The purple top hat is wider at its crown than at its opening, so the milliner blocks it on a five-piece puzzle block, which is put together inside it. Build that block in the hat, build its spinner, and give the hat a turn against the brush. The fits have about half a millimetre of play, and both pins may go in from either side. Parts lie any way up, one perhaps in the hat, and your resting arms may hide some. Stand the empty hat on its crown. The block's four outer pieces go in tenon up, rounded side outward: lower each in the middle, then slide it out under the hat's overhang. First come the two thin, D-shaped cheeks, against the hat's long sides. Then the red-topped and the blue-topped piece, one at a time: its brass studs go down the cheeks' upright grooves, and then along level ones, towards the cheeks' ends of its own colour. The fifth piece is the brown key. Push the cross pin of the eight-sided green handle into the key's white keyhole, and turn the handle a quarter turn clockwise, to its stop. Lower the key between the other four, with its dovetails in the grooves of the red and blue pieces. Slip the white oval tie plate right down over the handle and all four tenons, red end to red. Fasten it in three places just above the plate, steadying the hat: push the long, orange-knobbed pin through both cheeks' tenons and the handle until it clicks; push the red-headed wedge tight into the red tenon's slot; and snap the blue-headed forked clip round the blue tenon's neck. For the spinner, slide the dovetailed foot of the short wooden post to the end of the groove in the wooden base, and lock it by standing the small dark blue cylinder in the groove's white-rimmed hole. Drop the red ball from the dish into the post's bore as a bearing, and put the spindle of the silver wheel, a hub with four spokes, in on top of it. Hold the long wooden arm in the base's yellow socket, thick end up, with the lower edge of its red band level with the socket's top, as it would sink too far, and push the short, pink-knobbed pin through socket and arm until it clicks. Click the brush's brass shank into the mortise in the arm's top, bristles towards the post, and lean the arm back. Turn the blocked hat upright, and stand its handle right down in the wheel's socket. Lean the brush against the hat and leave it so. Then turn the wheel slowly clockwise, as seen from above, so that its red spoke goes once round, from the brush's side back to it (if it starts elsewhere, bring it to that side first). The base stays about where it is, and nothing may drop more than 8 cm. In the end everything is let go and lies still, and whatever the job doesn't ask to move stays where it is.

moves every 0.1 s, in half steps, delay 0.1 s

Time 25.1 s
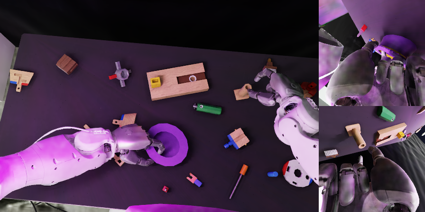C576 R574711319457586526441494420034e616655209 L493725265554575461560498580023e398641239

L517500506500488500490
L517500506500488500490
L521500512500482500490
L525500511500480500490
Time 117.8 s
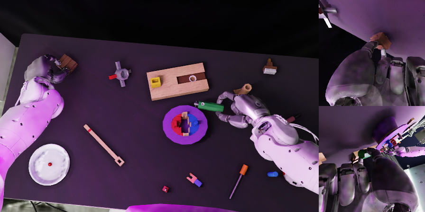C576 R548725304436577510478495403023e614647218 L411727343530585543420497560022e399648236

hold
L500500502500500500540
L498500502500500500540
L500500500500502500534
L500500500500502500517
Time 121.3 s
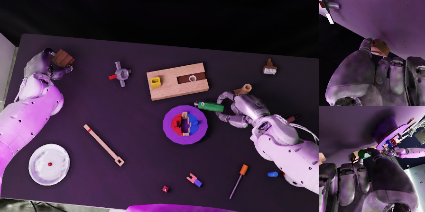C576 R548724304437577511478495403023e614646218 L412723344530585543420497561059e399645237

R487426495503506492490e519448494
R484406484505510489490e525436485
R485406471505512489490e524436479
R489422469503510492490e520448478
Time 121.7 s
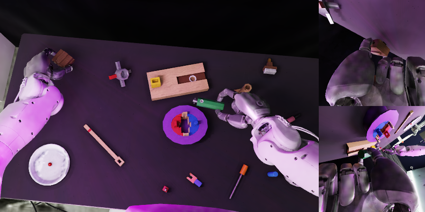C576 R544706300444581517471500404023e618636216 L412723344530585543420497561059e399645237

R494450479502506496490e512468485
R499480490e505488493
hold
hold
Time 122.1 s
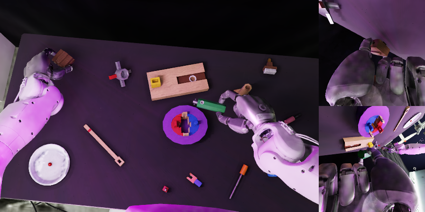C576 R543700297446582519469501405023e620630213 L412723344530585543420497561059e399645238

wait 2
L553494502500516498490e505498506
L689476500504556496490e517492522
L834448468507602491490e532486539
L724460468505568493490e523490526
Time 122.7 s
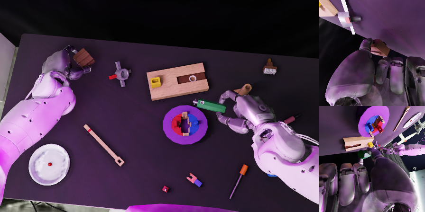C576 R543700297446582519468501405023e620630213 L440720343543584533442497582059e402644240

L735450420505576493490e525486527
L813430341509614493490e536476538
L703448385505576493490e527482527
L625464392504556498490e520484518
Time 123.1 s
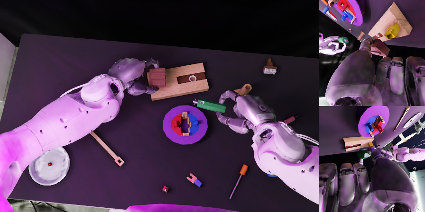C576 R543700297446582519468501405023e620630213 L495708323560580502504494600059e408641247

L613466387504554498490e518486516
L560478441502528498490e511492509
L509496491
hold
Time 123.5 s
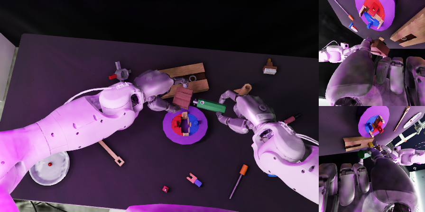C576 R543700297446582519468501405023e620630213 L511703307559580488530492595059e411639250

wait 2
R498502502
R494502505504500500490
R492502505
R492502503504500502490
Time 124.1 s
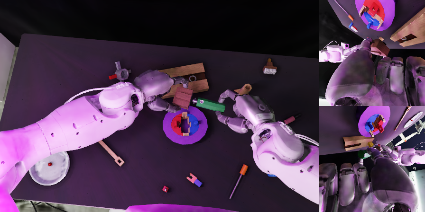C576 R543700298446582520468502405023e620630214 L511703307559580488530492595059e411639250

R496502502
R496502500
R494500501
R494500501
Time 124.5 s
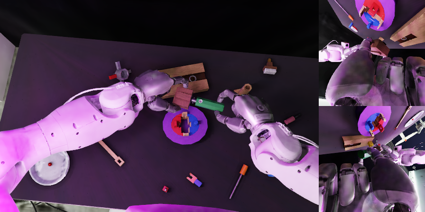C576 R542700299445581521468503405023e620631214 L511703307559580488530492595059e411639250

R494500503
R494500503
R492500501
R494500501e495490509
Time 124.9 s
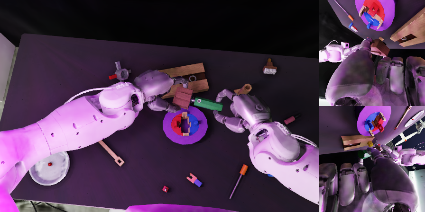C576 R541701299445581521468503405023e619631215 L511703307559580488530492595059e411639250

Re497490506
hold
hold
hold
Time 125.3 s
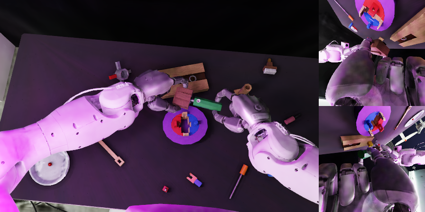C576 R541700299445581521468503405023e618630216 L511703307559580488530492595059e411639250

R496500500
R494500503
R494500503
R494500503
R494502503
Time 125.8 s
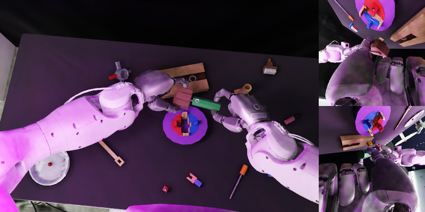C576 R540700299445581521468503405023e618630217 L511703307559580488530492595059e411639250

R494500503
R494500503
R494500503
R494500503
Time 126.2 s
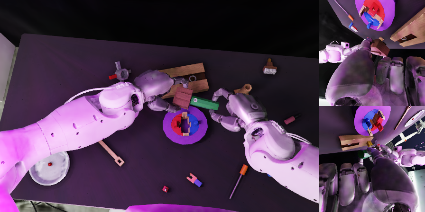C576 R538701300445581521468503405023e617630218 L511703307559580488530492595059e411639250

Re495490509
Re497490506
hold
hold
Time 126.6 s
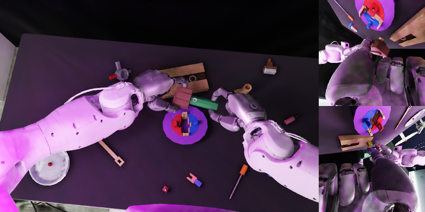C576 R538701300445581521468503405023e617629219 L511703307559580488530492595059e411639250

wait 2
R500500500484500504490 L500500500510500497490
R500500500469502509490 L500500500521498494490
R500500500465504512490 L500500500523496491490
R500500500465504512490 L500502500523496491490
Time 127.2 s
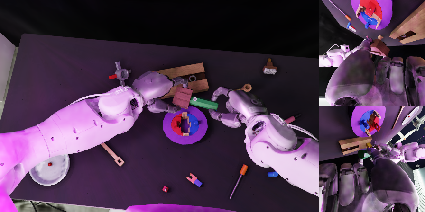C576 R538701300442581510467487406023e616628220 L511703307562579496529482594059e410640249

R500500500465504510490 L500502500523498493490
R500500500465502510490 L498502500523498493490
R500500502465502510490 L498500500523498493490
R500500502465504510490 L500502500523496493490
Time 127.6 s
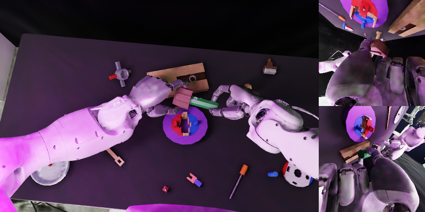C576 R538701300435575490467460414023e615627222 L511704307566575511526464590059e409642247

R500500502465504510490e480486524 L500502502523496491490
R500500500465504512490e479484526 L500502500523498491490
R500500500465504512490 L500500500523498493490
R500502502465502510490 L500502500523498493490
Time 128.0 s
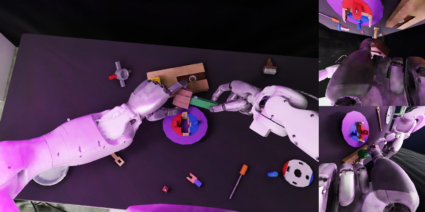C576 R538700300428563471470434432023e610626228 L511704307570567527522445581059e410646247

R500502502465502510490 L498502502523498491490
R500502500465504510490 L498502500523496491490
R500502500481502506490e480490518 L500502500514498497490e501528488
Re491486509 Le497518488
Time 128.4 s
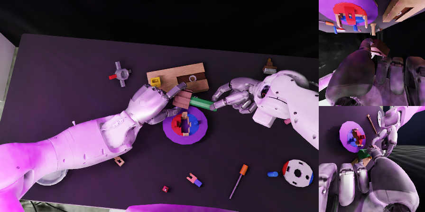C576 R538701300423550460473419448023e606626232 L512704307572559537518433572059e411649246

hold
hold
hold
L498498500500500500526
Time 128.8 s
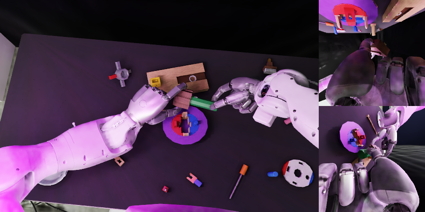C576 R538701300423550460473419448023e605625233 L511704307572559537518433572059e411651245

L498498500500500500526
L500500502500500500521
hold
hold
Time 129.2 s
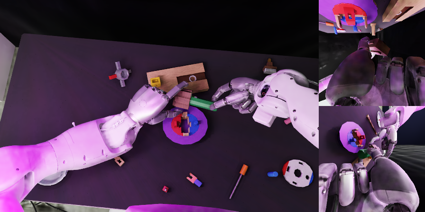C576 R538701300423550460474418448023e605625233 L512704307572559537518433572078e410651245

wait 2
L494490499
L489478495
L490478497
L490480497e480504482
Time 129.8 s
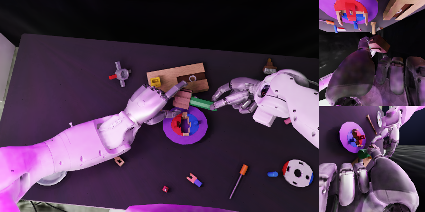C576 R538701300423550460474418448023e605625233 L510701307572559536518433572079e408650244

L489476495e478506478
L487478493
L487476493
L487476495
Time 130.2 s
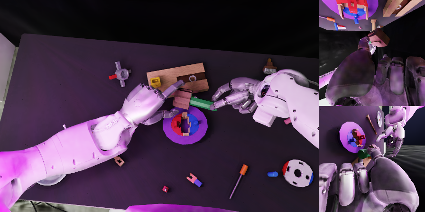C576 R538701300423550460474418448023e605625233 L508696305572559536518433572079e404649241

L494486499
hold
hold
hold
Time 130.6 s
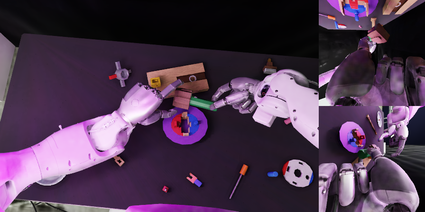C576 R538701300423550460474418448023e605625233 L507694305572559536518433572079e402647239

L470488521504494502500e487490491
L402456561513480505500e459468470
L352428580519472508500e440452452
L374436562517476508500e451458457
L444472524506490503500e480482480
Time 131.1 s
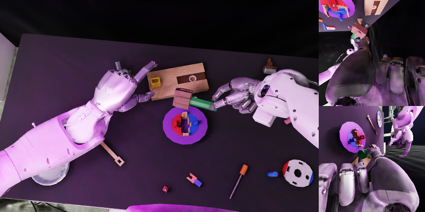C576 R538701300423550460474418448023e605625233 L486684317564557552511427568079e395642234

L489496505
hold
hold
hold
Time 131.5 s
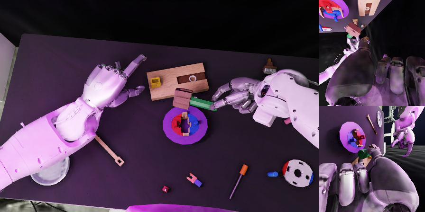C576 R538701300423550460474418448023e605625233 L482682319562557554510426567079e393640232

hold
R500500500502500498490e500498500
R498500500503498494490e498494502
R498502502507494489490e494490505
R496504504512488485490e491486507
R497504506518484480490e489480509
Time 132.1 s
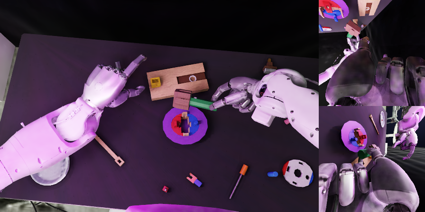C576 R538701300428556460471422444023e604623234 L482682319562557554510426567079e393640232

R497502508521482476490e487476509
R497500512525480471490e483472510
R498496516529478469490e481466512
R496490521533474468490e479462510
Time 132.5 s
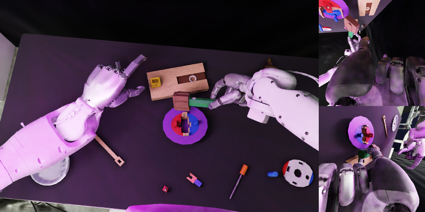C576 R538702303450578463466443425023e601617236 L482682319562557554510426567079e393640232

R497484525539470466490e477460509
R495476527541466465490e475456507
R493470529542464465490e473454507
R487462530544460465490e470452503
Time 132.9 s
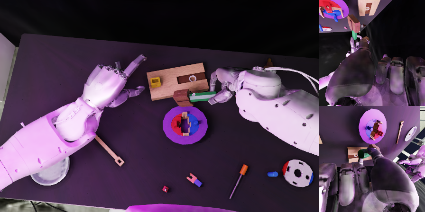C576 R537698308477595478474472408023e596609238 L482682319562557554510426567079e393640232

R483456528546458465490e470450501
R477450527547454467490e468448497
R472448521545452467490e465446496
R467446514543450467490e465446492
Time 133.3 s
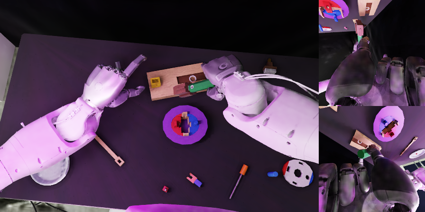C576 R534688314505599509504509401023e590599238 L482682319562557554510426567079e393640232

R464446504541448469490e464446488
R461450494539446470490e466448484
R460456484535446470490e464450482
R461464474529446471490e464452480
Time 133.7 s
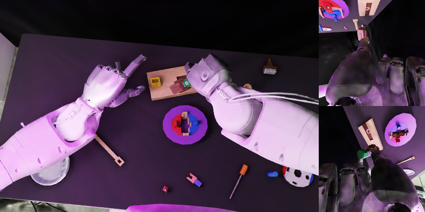C576 R525676314517587547552533421023e581586234 L482682319562557554510426567079e393640232

R466472467525446471490e465454478
R472478461521448472490e467458477
R477486456517452472490e467460475
R483492454515454474490e469464475
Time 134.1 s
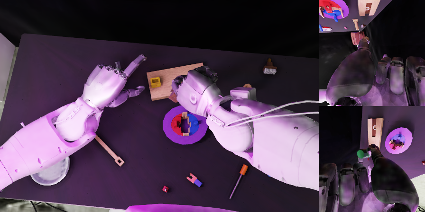C576 R520672308513575564581530449023e575578230 L482682319562557554510426567079e393640232

R489496453511458475490e471468475
R497500454507462475490e473472477
R501504458504466477490e476476479
R504506461502472482490e480480480
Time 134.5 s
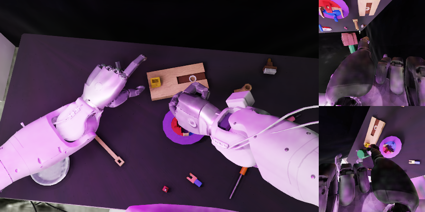C576 R518671298506568573596515478023e569571225 L482682319562557554510426567079e393640232

R506506465502476484490e482484482
R507504471501482488490e486486485
R506502479501488492490e491490489
R505502487501492494490e493494495
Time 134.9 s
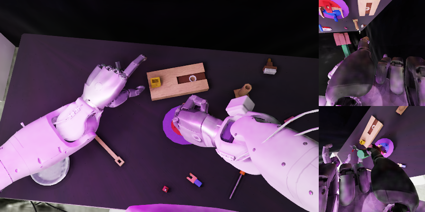C576 R519672292501567574600505494023e566568222 L482682319562557554510426567079e393640232

R502502496e498498498
hold
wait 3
R500524500e506516519
R500580502496500500490e515552561
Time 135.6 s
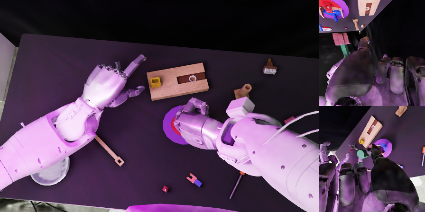C576 R519673291501567575600502497023e565569223 L482682319562557554510426567079e393640232

R500620500e519584584
R499602494e517574567
R499546494e507534527
R500508500
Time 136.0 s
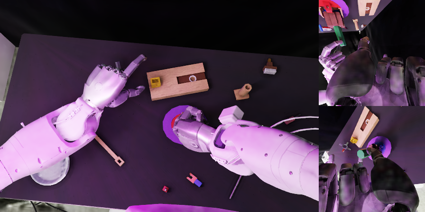C576 R519692290501568573600503497023e568581235 L482682319562557554510426567079e393640232

hold
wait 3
R500504500498498502490
R502508502
R504508502498500502490e537520506
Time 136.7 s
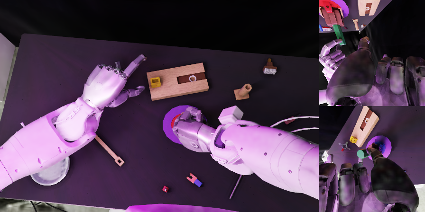C576 R519693291500568573600503497023e569583236 L482682319562557554510426567079e393640232

R502508502496500504490e543522505
R502508502
R500510500
R500508500
